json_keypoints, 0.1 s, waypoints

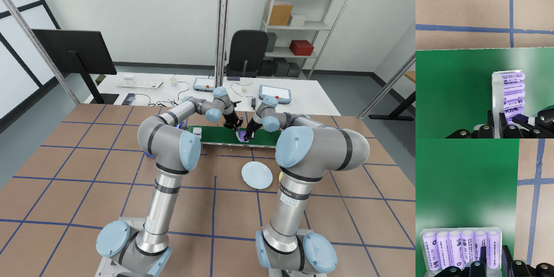R 630 -191 102, 0 24 -97, -100 2 0, 21. L 671 -128 133, -1 -43 -90, -2 -90 43, 9. Camera -115 29 936, 66 3 -75, 6 -100 2
{"right": {"points": [629.8, -220.4, 218.6, 650.7, -191.7, 102.2, 610.0, -190.8, 102.2]}, "left": {"points": [672.3, -76.8, 242.1, 670.9, -141.1, 139.7, 671.5, -114.6, 127.3]}}

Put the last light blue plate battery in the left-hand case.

{"right": {"points": [630.3, -220.4, 247.0, 651.4, -191.5, 130.7, 610.5, -191.0, 130.6]}, "left": {"points": [672.2, -77.2, 242.4, 671.1, -136.9, 137.8, 671.3, -118.8, 129.4]}}
